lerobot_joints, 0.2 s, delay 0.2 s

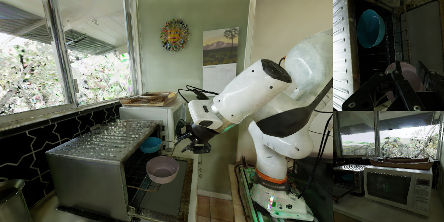R joints 24 -38 27 -149 -34 126 -18, 358 245 245, 65 -28 -71, -74 0 -67, 32. Camera 240 662 476, 37 -90 -22, -93 -37 -4
{"j1.pos": 23.6, "j2.pos": -38.2, "j3.pos": 27.5, "j4.pos": -148.8, "j5.pos": -33.5, "j6.pos": 126.2, "j7.pos": -18.4, "grip.pos": 36}

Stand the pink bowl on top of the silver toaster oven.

{"j1.pos": 33.8, "j2.pos": -30.9, "j3.pos": 12.2, "j4.pos": -142.8, "j5.pos": -15.3, "j6.pos": 127.1, "j7.pos": -42.0, "grip.pos": 36}
